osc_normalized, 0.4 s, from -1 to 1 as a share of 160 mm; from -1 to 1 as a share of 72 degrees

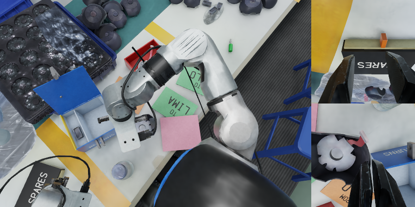R 232 -24 124, -9 19 -98, 60 80 10, 2. L 299 222 70, 32 10 -94, -32 95 -1, 34. Camera 102 10 690, 18 -25 -95, -82 -57 0

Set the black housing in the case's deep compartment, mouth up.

[0.000, -0.004, 0.145, 0.000, 0.000, 0.000, 1.00, 0.000, 0.000, 0.000, 0.000, 0.000, 0.000, 0.17]
